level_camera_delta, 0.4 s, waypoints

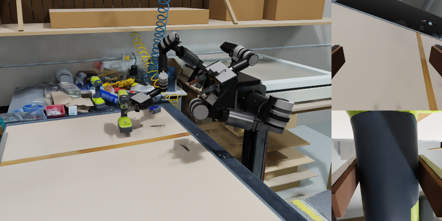R -243 625 1709, -78 32 -54, 57 -1 -82, 43. L 133 369 1296, -87 36 -33, -44 -30 85, 74. Camera 757, 0 34 94, 100 0 0

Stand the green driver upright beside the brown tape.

R555509429500481500457
